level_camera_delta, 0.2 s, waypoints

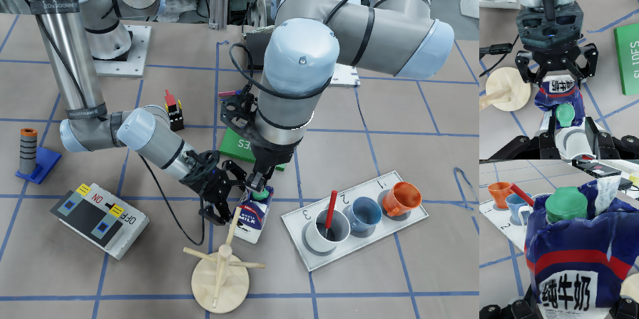R 69 677 267, 75 59 -29, -36 1 -93, 75. L 87 530 271, 0 100 0, 45 0 89, 37. Camera 772, 7 86 51, 100 -8 0

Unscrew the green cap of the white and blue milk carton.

R500500500500500500460 L500510498500501500499
